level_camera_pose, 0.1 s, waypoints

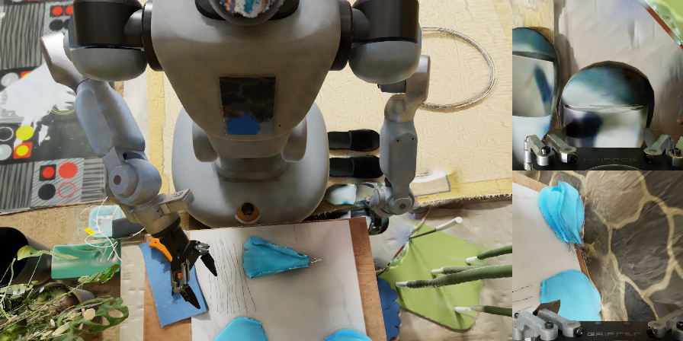R -99 860 -9, 46 51 -72, -24 -71 -66, 103. L 411 1313 235, 0 100 -4, 3 -4 -100, 85. Camera 1441, 1 95 31, 100 -1 0
R475715248546551428476429434103 L603828309500600496503496400085

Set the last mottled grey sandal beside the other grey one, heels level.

R475715248546551427475429434103 L607839309500600497503497400045
